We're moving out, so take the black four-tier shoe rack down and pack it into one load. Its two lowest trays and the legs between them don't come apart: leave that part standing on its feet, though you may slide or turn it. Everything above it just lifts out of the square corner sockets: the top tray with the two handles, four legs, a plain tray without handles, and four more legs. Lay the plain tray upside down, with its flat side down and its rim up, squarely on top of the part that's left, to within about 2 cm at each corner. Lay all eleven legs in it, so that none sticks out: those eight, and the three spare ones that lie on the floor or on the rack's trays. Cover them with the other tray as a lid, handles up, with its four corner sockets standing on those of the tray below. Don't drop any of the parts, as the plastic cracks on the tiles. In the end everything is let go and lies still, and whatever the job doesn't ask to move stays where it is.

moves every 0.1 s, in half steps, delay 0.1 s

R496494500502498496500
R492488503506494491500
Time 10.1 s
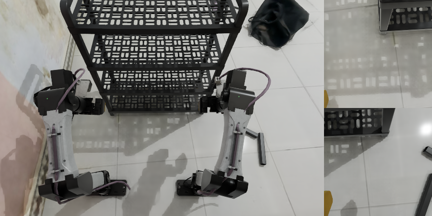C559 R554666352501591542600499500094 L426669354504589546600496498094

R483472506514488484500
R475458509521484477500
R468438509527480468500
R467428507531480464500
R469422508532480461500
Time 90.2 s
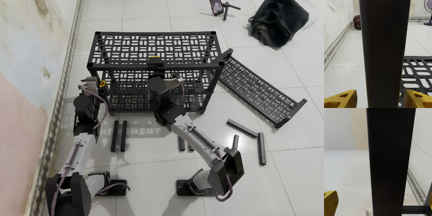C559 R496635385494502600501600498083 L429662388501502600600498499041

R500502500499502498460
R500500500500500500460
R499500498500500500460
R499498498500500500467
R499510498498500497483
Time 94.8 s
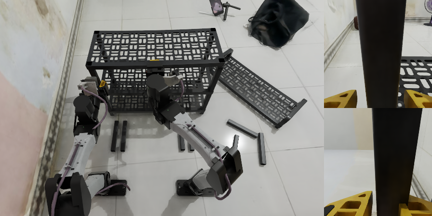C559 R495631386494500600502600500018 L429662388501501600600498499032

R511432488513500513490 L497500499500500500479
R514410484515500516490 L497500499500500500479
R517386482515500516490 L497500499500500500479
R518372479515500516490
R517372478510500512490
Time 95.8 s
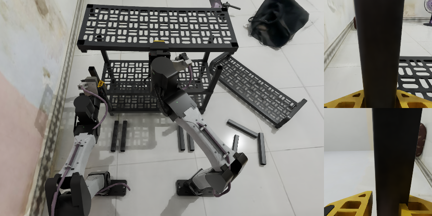C559 R499604381494495600498600505018 L429662388501501600600498499022

R509428480
R514426477502502503490
R514426477500504500490
R511426476
R512436481503504501490
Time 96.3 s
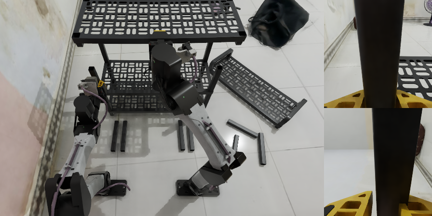C559 R500592378493497600500600503018 L429662388501501600600498499022

R511450484
R508466490
R505476492
R502486496500502486490
R501492497501504468490
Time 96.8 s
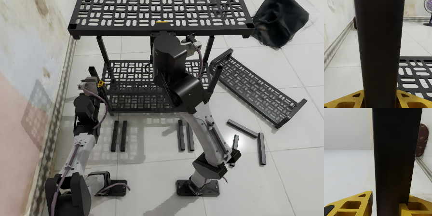C559 R501584375494496600501600504018 L429662388501501600600498499022

R501494497502506440490
R501494497502506418490
R502494499503508389490
R502496499505508369490
R501496497505510355490
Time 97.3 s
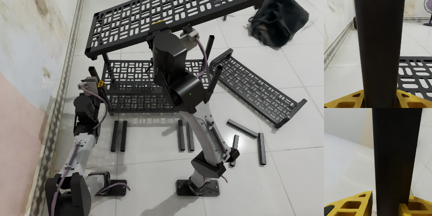C559 R499584375494498600543590504018 L429662388501501600600498499022

R501496497506510349490
R502496499506510345490 L501488497503500501490
R502496499506510345490 L502474496507500500490
R501496497506510345490 L501446490513500501490
R501496497506510345490 L501422487520500502490
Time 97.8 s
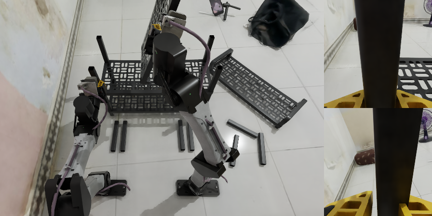C559 R497588375496500600598520504018 L429661388501500600600498499022

R501496497506510345490 L502402480525500503490
R499496498506510345490 L502390477527500502490
R502496499506510345490 L499396472523500502490
R502496499506510345490 L496408467515500502490
R500496500506510356490 L489432460503500501490
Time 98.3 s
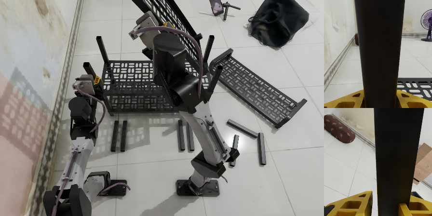C559 R498592375499499600572431500018 L430647382501489599600499499022

R499496498505510369490 L484444453496500500490
R499496498505508395490 L486452448491502501490
R500496500504506417490 L488452444488504500490
R495510503501506445490 L490454443487504501490
R490522506498504468490 L491454442488506503490
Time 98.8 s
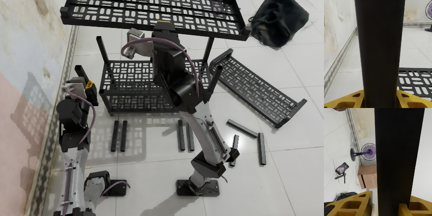C559 R501593375500497600509400497018 L425644372498501600600498502022

R492530498498502485490 L493456440488506503490
R499522484501502497490 L493458440487506501490
R502520473505502504490 L497460447489508502490
R502524470507504507490 L499462453490508504490
R494544475504504507490 L505466466493510504490
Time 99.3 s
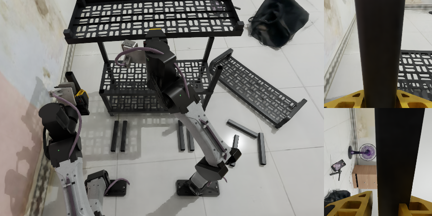C559 R497601377498498600497400498018 L421643359497517599600497503022

R485562484502506503490 L507470477498510504490
R488550489 L510472489502508503490
R485554491 L508478495501506502490
R485550488 L506478498
R490544485502504506490 L504478500
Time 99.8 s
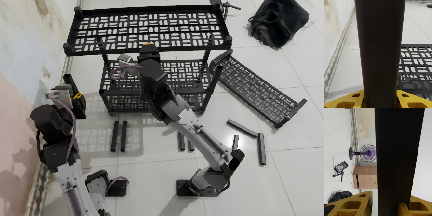C559 R491614376499496600497400496018 L421642356500520598600498501022

R493542485 L503476498
R496534486500504504490 L505478497
R498526485503504505490 L503478498
R500516486503504505490 L503480498
R503512486500504504490 L503488501
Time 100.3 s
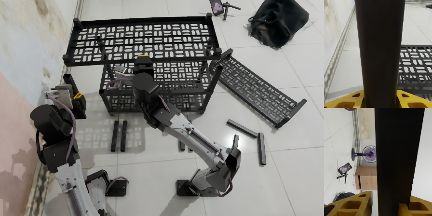C559 R486625375499496600497400496018 L422641355500520598600498500022

R506506487500504504490 L500494504500502500490
R507502489503504508490 L500502507498502497490
R507498489503504508490 L500502507
R510494489502504506490 L499502506
R511490488502504506490 L499502506
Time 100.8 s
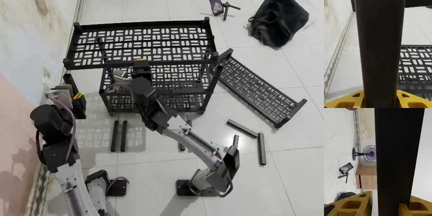C559 R485628375499496600497400496018 L422641355500520598600498500022

R512488490502502506490 L499502506
R511488491502502506490 L499502506
R507492493 L499502506
R505496497500502504490 L499502506
R501500502499502503490 L499502506
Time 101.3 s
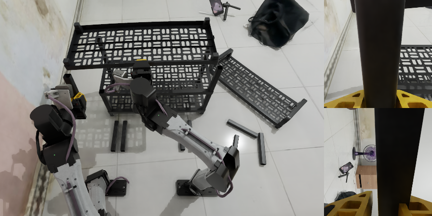C559 R485628375500496600497400496018 L422641355501520598600498500022

R500502504 L499502506
R499502503 L499500506
hold
hold
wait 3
L500496500
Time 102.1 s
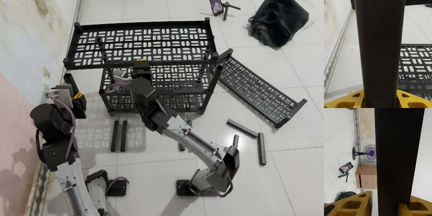C559 R485628375500496600497400496018 L422642356501521598600497500022

L502494499
L502494499
R502496499 L501494497
R502496499 L501494497
R502494499 L501494497
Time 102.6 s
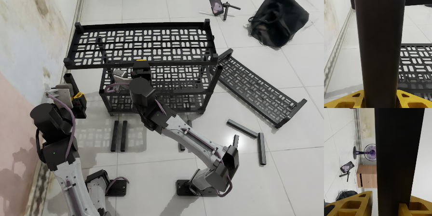C559 R485629375501497600497400497018 L422642356501521598600497499022

R502496499 L501494497
R502508496 L501494497
R502520492497498499490 L499494498
R504542483497498499490 L499494498
R505556478496498500490 L501494497
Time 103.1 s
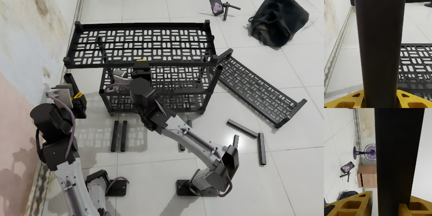C559 R484631375501497600498400497018 L422642356501521598600497499022

R507566474 L501494497
R512566474 L501494497
R514546477 L501494497
R513552483 L501494497
R510560486 L501494497
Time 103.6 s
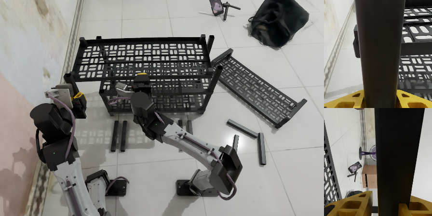C559 R484646373500499600498400499018 L422642356501521598600497499022

R510550486 L502494499
R507560489 L502494499
R505564492497498499490 L501494497
R503562493 L501494497
R501574497497498495490 L502494499
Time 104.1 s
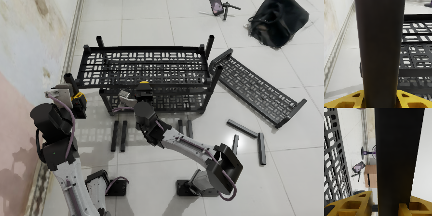C559 R485658372501498600500400498018 L422642356501521598600497499022

R501582502 L502494499
R500582504495498492490 L501494497
R503594508492498488490 L499494498
R505586508495498492490 L502494499
R508572509496498493490 L502494499
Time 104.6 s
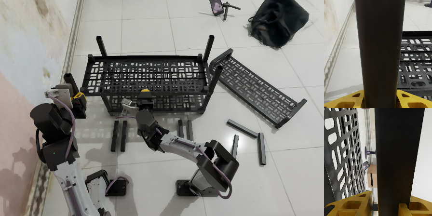C559 R485671372501498600500400498018 L422642356501521598600497499022

R510566508496498493490 L502494499
R507558507497496495490 L502494499
R506552506497496495490 L502494499
R505546504496496493490 L502494499
R504540502496496493490 L502494499
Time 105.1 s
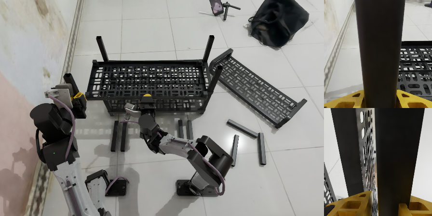C559 R487681373501498600500400498018 L422642356501521598600497499022

R504534502497496495490 L502494499
R502530503497498495490 L502494499
R502530503497498495490 L499496498
R504530502494498494490
R504530502494498494490
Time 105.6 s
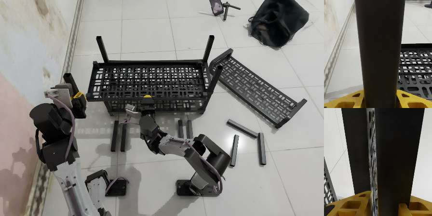C559 R487682373501497600500400497018 L422641356501521598600497499022

R504528502494498494490
R501520502496498498490
R501508502497498499490
R501510502
R501510502
R501510502
R501510502
R501510502
R501510502
R501510502
R501508502
R501508502
R501508502
R501508502
R501508502
R501508502
R500508500
R500508500
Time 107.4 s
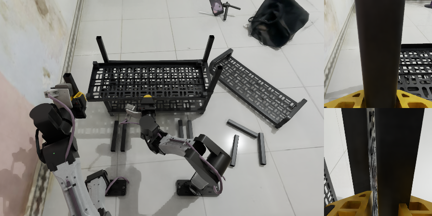C559 R487682373501498600500400498018 L422641356501521598600497499022

R500508500
R500508500498498501540 L500500500500500500507
R500508500498498501540
R500508500499500498532
R501506497500502493505
R502506496499502491500
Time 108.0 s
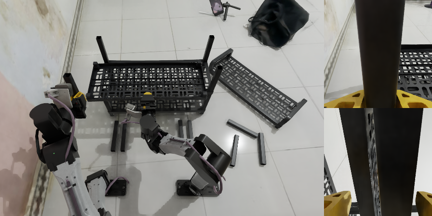C559 R486683374499498600504400498059 L422641356501521598600497499022

R502506496499502491500
R502506496499502491500
R502506496499502491500
R505508485498502489500 L502490503498500501500
R507508474500504488500 L504482507496502505500
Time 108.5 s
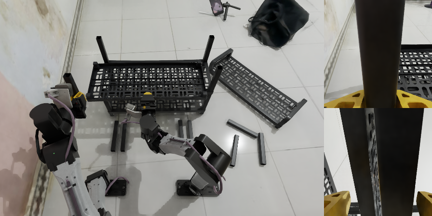C559 R486683374499499600504400499059 L422641356501521598600497499023

R509506454500504488500 L503482519489502505500
R509500440501504490500 L502494532481504503500
R512490426503504493500 L502504548475504502500
R519488422502506496500 L503506557471504502500
R531488426500506504500 L507506567471502502500
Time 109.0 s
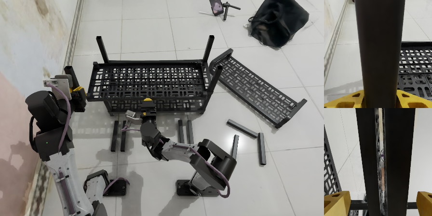C559 R487684365497499600504400499059 L423639361505531595600495496023

R544488434500504514500 L507504574471500502500
R556490455498502527500 L507510578471496502500
R563488469498498537500 L507510578472492501500
R569490485496498543500 L507518578471490502500
R571488495498498549500 L505524579471488502500
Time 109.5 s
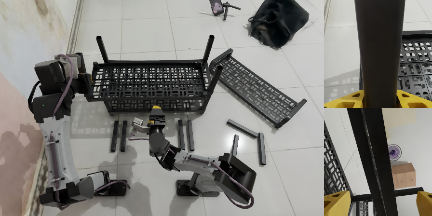C559 R495681354496500600520402501059 L426641376508552585600493495022

R571488504499498550500 L505532575472488504500
R570490510498496549500 L505536571473488506500
R570490513498494549500 L504540559473490506500
R568488514499494550500 L503542553474492507500
R565486513502494551500 L501546539477494505500
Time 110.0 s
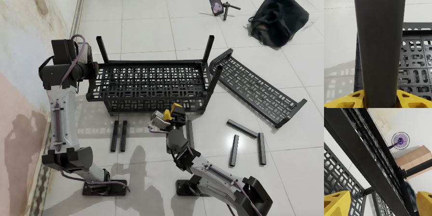C559 R512676357499500600552415501059 L428648390504569573600494500022

R562484512501492549500 L502548529482496505500
R536492508500490533500 L504536517488498503500
R532484506503490534500 L506538506490498504500
R540474508504492536500 L506546498492498503500
R539476509502494529500 L507550496492500503500
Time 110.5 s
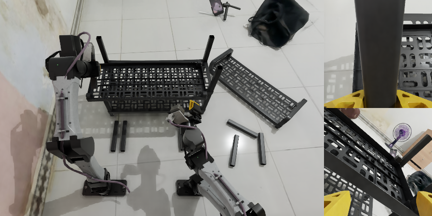C559 R526672359501499600576435499059 L427655394502575566600495502023

R538458507506494532500 L506548491494500502500
R544442505508492535500 L506540491
R538438504510494531500 L508532490
R540442510508492535500 L506540494
R546454516503490538500 L506548501
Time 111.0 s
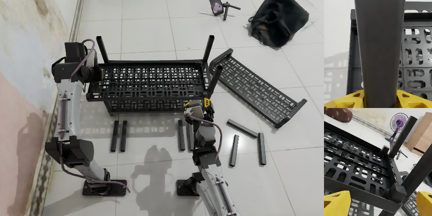C559 R538667361503499600590456497059 L427663394502576565600495502023

R559456526499492543500 L507556507
R553458535497488544500 L506558510
R524466527500486531500 L508542505
R520466535501484528500 L508552505492500503500
R526460545503484527500 L508568509489500502500
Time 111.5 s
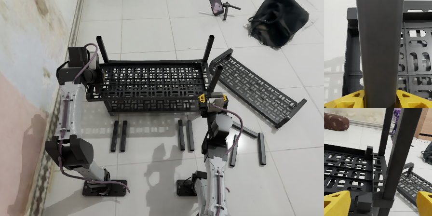C559 R551662366503503600599484497059 L427668397502574567600495502023

R527458542503490519500 L507570507488500500500
R517464553504490514500 L508578505487498501500
R511470562504490510500 L508584505484498501500
R512464556507494503500 L507582500484498501500
R504472552506498498500 L508582497484500501500
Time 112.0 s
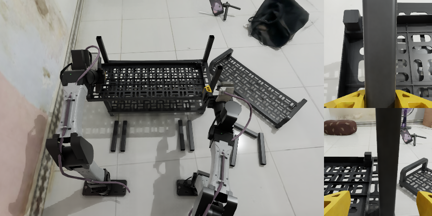C559 R557660376497507600600502503059 L427672400501572569600496502023

R500472548507500493500 L508582495483500499500
R497472547508502490500 L509578492481500500500
R495476537508502490500 L509568492484500501500
R496476531508504490500 L509564492486500500500
R498474530507504489500 L509566492486500500500
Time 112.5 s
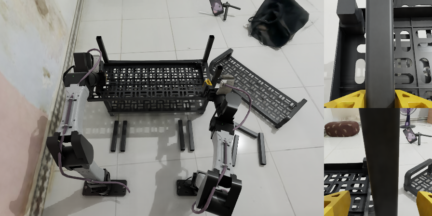C559 R557660384495507600600506505059 L427676401501573569600496502023

R499474524507504489500 L508562490486500500500
R499474517507504489500 L510556489486500500500
R499474510509504487500 L510552489486500500500
R498472511509504487500 L510552489486500500500
R498474511507504489500 L510550489486500500500
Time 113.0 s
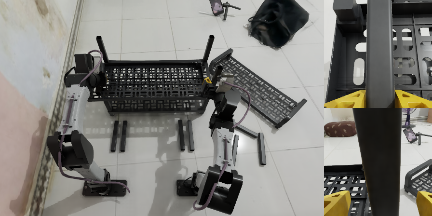C559 R557660386495507600600506505059 L427678401501573568600496502023

R498478508507504489495 L508544490486500500500
R500480507506504487495 L508538490486500500500
R500484507504504488494 L506532491486500500500
R500486504504504488494 L507524496487500499500
R500486504504504488494 L506514501490500499500
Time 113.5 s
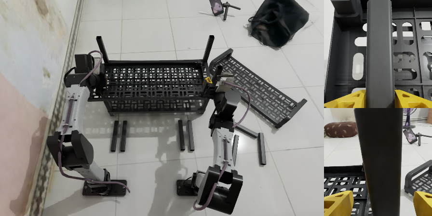C559 R557659386495507600600506505053 L427679400502575566600496503023

R500488504504504488494 L505512504
R500486504504504488494 L503510505
R500486504504504488494 L505512504
R500488504504504488495 L505514504
R500486504504504488500 L505516504
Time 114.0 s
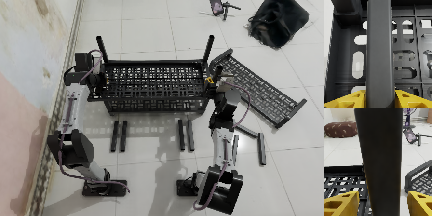C559 R557659386495507600600506505042 L427679400502576565600495503023

R500486504504504488500 L505516504
R500486504504504488500 L505516504
R500486504504504488500 L504512502
R500486504504504488500 L506508501
R500488504504504488500 L506508501
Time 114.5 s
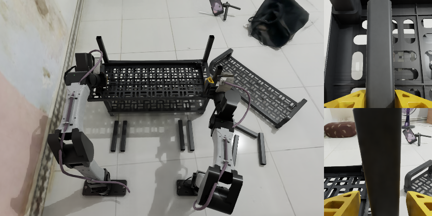C559 R557659386495507600600505504041 L427680400502577564600495503023

R499488503504502491500 L504508500
R499488503503502493500 L504508500
R499488503504500495500 L504508500
R499488503 L504508500
R499488503 L504508500
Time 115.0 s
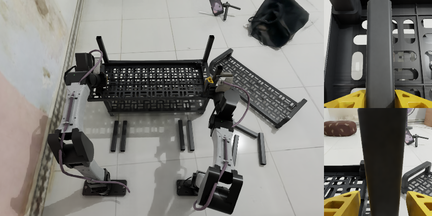C559 R557659387497507600600502503041 L427680400502577564600495503023

R499488503 L504508500
R499488503 L504508500
R499488503 L503508501
R499488503 L504508500
R499492503 L503508501
R498496501 L503508501
L503508501
